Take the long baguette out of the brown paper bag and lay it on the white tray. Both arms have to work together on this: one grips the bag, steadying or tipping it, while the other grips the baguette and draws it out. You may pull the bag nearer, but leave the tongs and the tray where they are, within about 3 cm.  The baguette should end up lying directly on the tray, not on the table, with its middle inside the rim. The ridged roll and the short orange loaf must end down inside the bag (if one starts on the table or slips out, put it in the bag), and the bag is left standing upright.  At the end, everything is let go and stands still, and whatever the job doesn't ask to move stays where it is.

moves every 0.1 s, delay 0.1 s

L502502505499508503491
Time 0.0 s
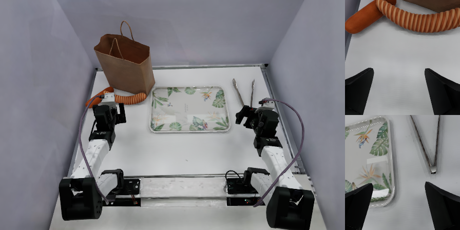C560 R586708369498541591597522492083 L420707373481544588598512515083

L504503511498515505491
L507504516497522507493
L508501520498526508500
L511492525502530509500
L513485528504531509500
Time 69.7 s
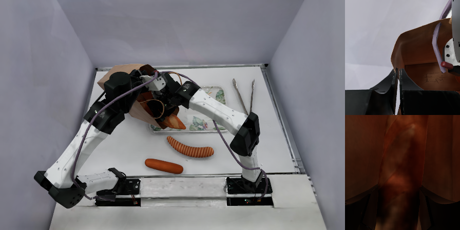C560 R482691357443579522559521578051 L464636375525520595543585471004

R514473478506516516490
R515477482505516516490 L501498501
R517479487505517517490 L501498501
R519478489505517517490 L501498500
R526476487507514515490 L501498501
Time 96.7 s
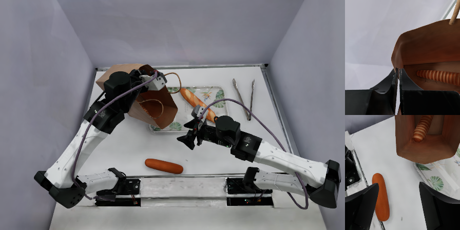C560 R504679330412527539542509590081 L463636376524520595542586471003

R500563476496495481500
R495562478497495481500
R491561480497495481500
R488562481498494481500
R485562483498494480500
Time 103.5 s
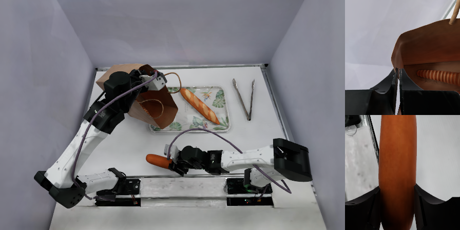C560 R495715312418554520525502597040 L463636376524520595542586471003

R560460510497513504490
R559464510496512503490
R550462513495512502490
R541460517495512502490
R524452522494510501490
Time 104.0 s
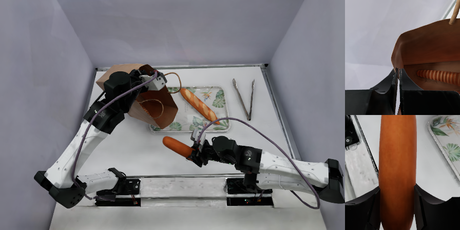C560 R515696319417543535541506591040 L463636376524520595542586471003

R510445526494509501490
R497447530494508501490
R487454532493507500490
R478474530492505499490
R472487528491504499490
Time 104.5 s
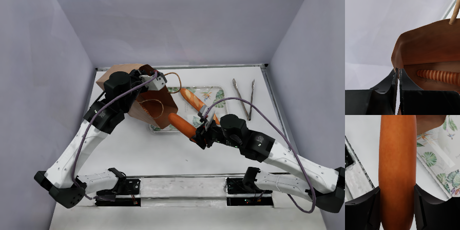C560 R513677333422544544554511584040 L463636376524520595542586471003

R474493522492503500490
R471495522493502501490
R469490524494502503490
R471487522496502504490
R467491522496499503490
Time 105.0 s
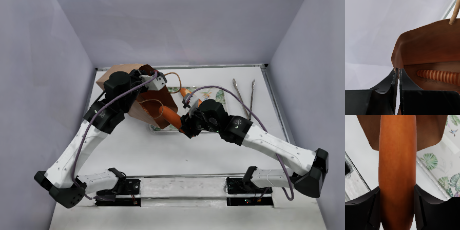C560 R503683343427555541558517579040 L463636376524520595542586471003

R465493520497497502490
R461491521496494501490
R461493520496492498490
R463495518495492495490
R468499515494491491490
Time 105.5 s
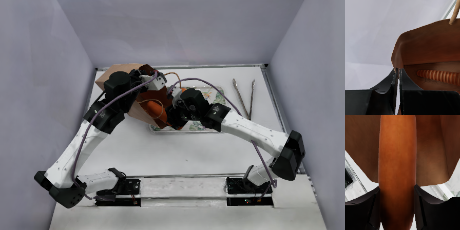C560 R488684352428560535556521580040 L463636376524520595542586472003

R470502515496493491490
R472504516498494492490
R473505518502497496490
R473504522506499500490
R473503526510500503490
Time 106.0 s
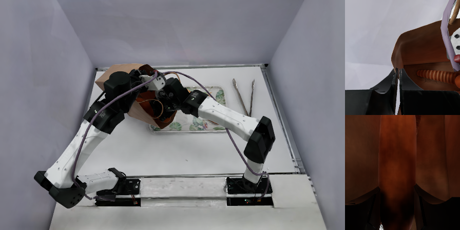C560 R476690360432567529554520582040 L463636376524520595542586472003

R470499531514501507490
R466495535517502510490
R466494535518503510490
R473490528516502509490
R476490524515502508490
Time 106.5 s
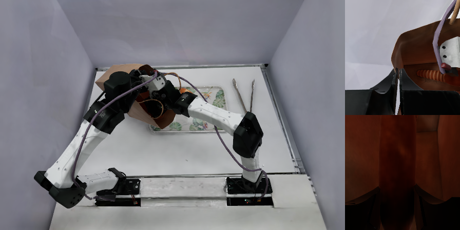C560 R467696371430560539556513582040 L463636376524520595542586471003

R478490520515502507490
R479492518514503507490
R483495513511502505490
R486498510510502504490
R488497509510502504490
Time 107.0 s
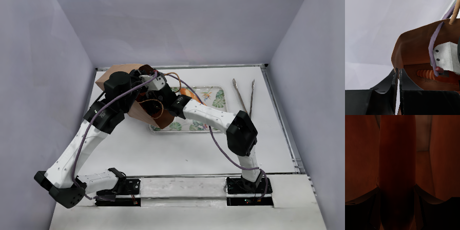C560 R462697376428552547558508581040 L463636376524520595542586471003

R489497509510502504490
R488497508509502504490
R488498508509502503490
R489497507509502503490
R490497506508502503490
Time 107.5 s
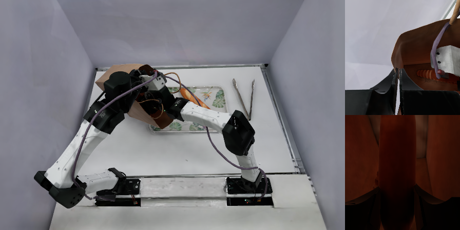C560 R460699379428546552560504580040 L463636376524520595542586471003

R492496504507501502490
R494495502505501502490
R496496501504500501525
R496495499504500501525
R496495499503500500521
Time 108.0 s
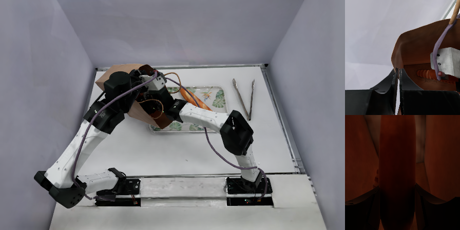C560 R459698381428543555561502579062 L463636376524520595542586471003

R497496499
R497497498
R497497499
R498497500
R499497500
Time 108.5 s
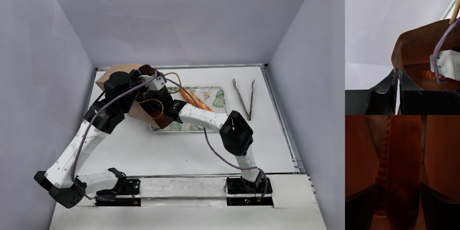C560 R458698380429543555561500579064 L463636376524520595542586471003

R499497501
R499497501
R499497501
R499498500
R499497501
R499497501
R499498501
R499498500
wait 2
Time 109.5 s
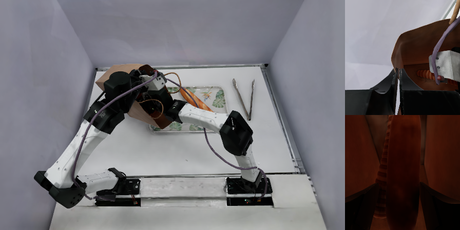C560 R458698380428542556561500579064 L463636376524520595542586471003

R503488491499493500500
R507477483497487500500
R514468474496484502500
R522458468495482505500
R529453462495486512493
R535460459494489516493
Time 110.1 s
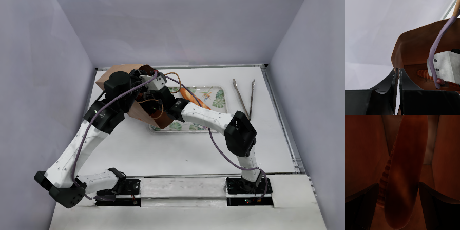C560 R460690373420541544550504587062 L463636376524520595542586471003

R527478468494493512486
R524485471495497516486
R524487472496501519486
R525492475496502516486
R529479476501503518486
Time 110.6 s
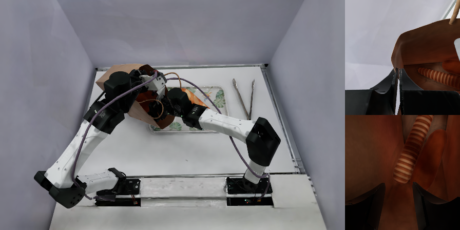C560 R471689361414533539546516587040 L463636376524520595542586471003

R530467481506504520490
R535474480506505518500
R539474481508505514500
R539472484510506511500
R543474484511506507500
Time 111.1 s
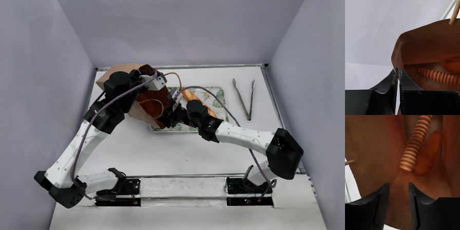C560 R482681354411515544546517587030 L463636376524520595542586471003

R534481489509505505500
R535484490510505501500
R537490490510505498500
R542495488510505495500
R538498490508504495500
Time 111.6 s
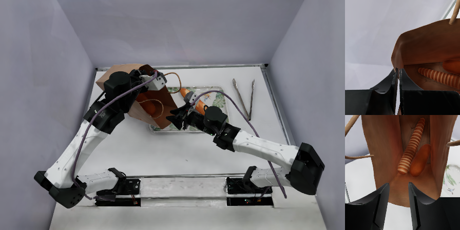C560 R494669349413502549549508587030 L463636376524520595542586471003

R534502492506504494500
R528512495503504491500
R526520496501504489500
R524519497500504490500
R522520498500504491500
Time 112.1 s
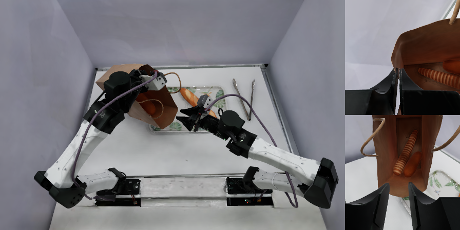C560 R503662345414497551551499586030 L463636376524520595542586471003

R519521499499504491500
R517522499498503492500
R516522499498503492500
R516520499498503493500
R515519499499503493500
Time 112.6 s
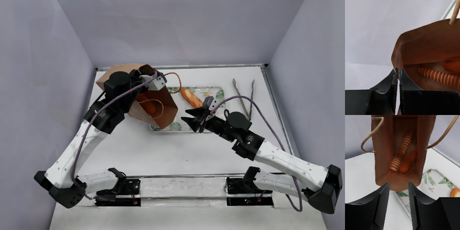C560 R507660344415498552552495585030 L463636376524520595542586471003

R513520500498503493500
R510522502497502493500
R508524503497502493500
R506523503497502494500
R505521501497501495500
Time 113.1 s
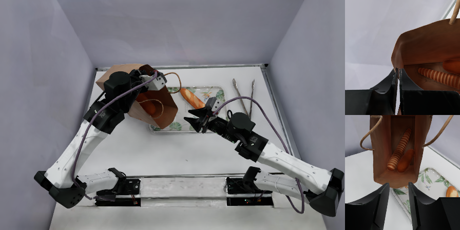C560 R509660343415498553553493584030 L463636376524520595542586471003

R505521501497501495500
R505519501497501496500
R504512500498501497500
R502504499
hold
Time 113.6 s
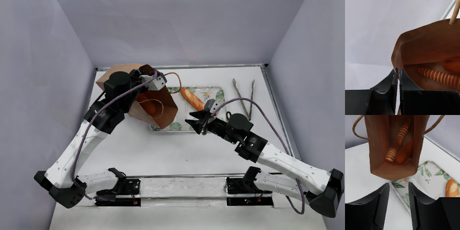C560 R511666344416504554554493584030 L463636376524520595542586471003

hold
R499498500
hold
R499498501
R500498501
R500498501
R500498501
R500498501
hold
R499498500 L487499508498499495498
R499498500 L474498515495498491498
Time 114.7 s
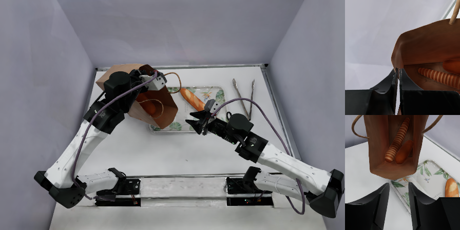C560 R511666344416504555554493584030 L463636376524520595542586471003

R499498500 L464496521493497488498
R500497500 L461497523491497486498
R500497500 L468503522489500486498
R500497500 L472511522487502485498
R500498500 L472515521486502485498
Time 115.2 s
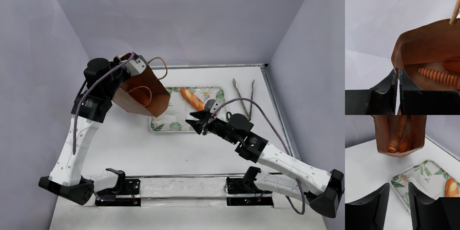C560 R511666344416504555554493584030 L445630385517519597558577474003

R499498500 L471516520486503484498
R500498500 L472516518486503483498
R500498500 L471518517486502482498
R500497500 L472521516486502482498
R500498500 L472525515486502482498
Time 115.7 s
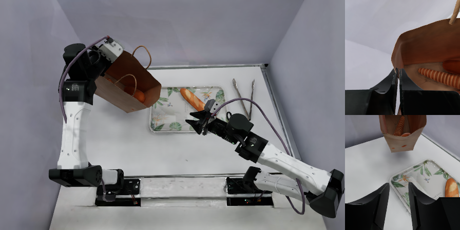C560 R511666344416504555554493584030 L429632394516526595571564471003

L471527514486502481498
L471527514487501481498
L471526513487501480498
L472529512487501480498
L472531511487501480498
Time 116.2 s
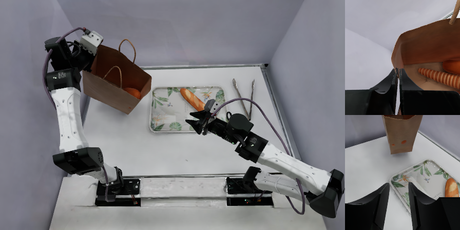C560 R511666344416504555554493584030 L413638402516532593582548469003

L472535509487500479498
L485529504489502483498
L486531503489501482498
L485531502489501482498
L478533504489500480498
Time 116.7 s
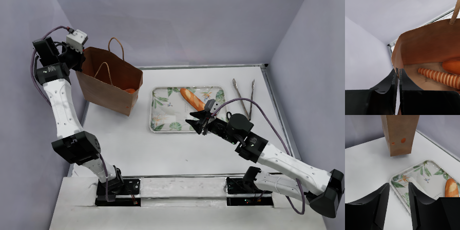C560 R511666344416504555554493584030 L402646407518537591588534468003

L481532502490500483498
L483537501489500482498
L490535500490501482498
L490533500490501482498
L493528499491501485498
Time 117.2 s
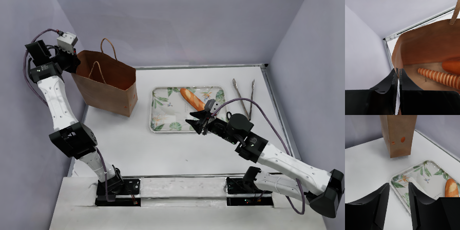C560 R511666344416504555554493584030 L391655410519541589593522470003

L499527497493502488498
L507525494494502489498
L510525492495503490498
L509521491495502490498
L510513491497502492498
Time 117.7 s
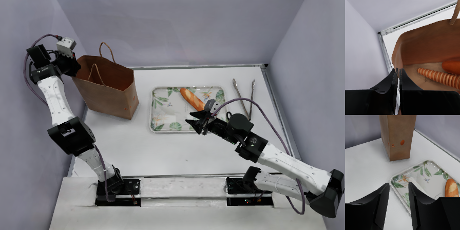C560 R511666344416504555554493584030 L389664411520544587594516470003

L510509490499503493498
L510511489498502493498
L509513489497502493498
L508515490496502493498
L508517490496502493498
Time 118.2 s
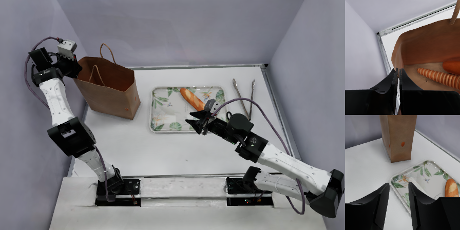C560 R511666344416504555554493584030 L389664411521542588594516471003

L508517490496502494498
L509516490495502494498
L509515491495502494498
L507515491495502494498
L507515491495502494498
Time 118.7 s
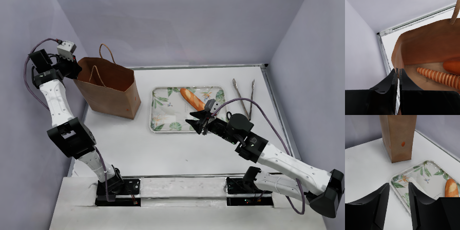C560 R511666344416504555554493584030 L389665411520541589595515471003

L507515491495502494498
L508514491495502495498
L507513493494502495498
L506510494495502496498
L504506495496502497498
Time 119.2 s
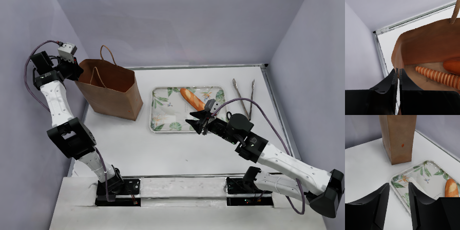C560 R511666344416504555554493584030 L390668410523542588595511470003

L503503497
L502502498
L501501499
hold
hold
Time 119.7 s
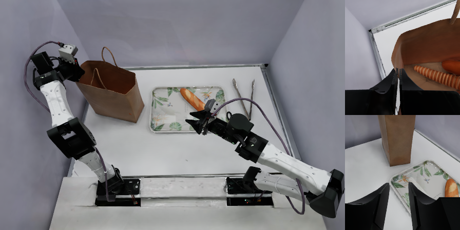C560 R511666344416504555554493584030 L391668409525543587594510468003

L499501501500499500540
L498501502500499500540
L498501503501499501537
L497499504502499501505
L496498505
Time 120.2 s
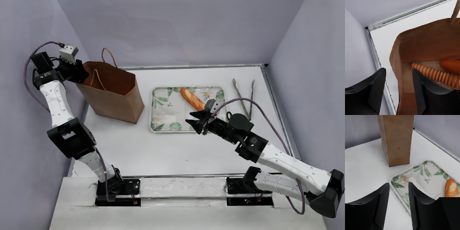C560 R511666344416504555554493584030 L392669408526545585594508467045

L496498505
L496498505
L497499504
L495486496504496496500
L493474487506492490500
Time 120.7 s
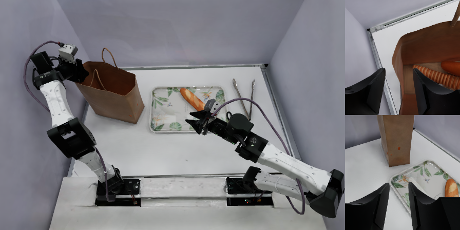C560 R511666344416504555554493584030 L391668409525543587594509468045

L494469473507490489500
L495464459509490490500
L501461460510493494500
L504462457510495498500
L504471458509497499500
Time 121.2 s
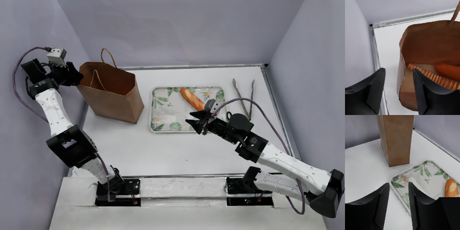C560 R511666344416504555554493584030 L388661398518535592598499481045

L504484457506497499500
L503488466504498499500
L504486471504499501500
L505487475504499501500
L505491474503499500500
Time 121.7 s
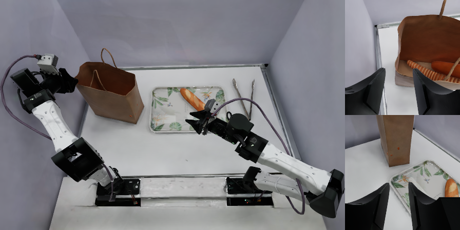C560 R511666344416504555554493584030 L387658386515531594599498485045

L505491476503499501500
L505489480503500501500
L505491483
L505493484502500501500
L505496484
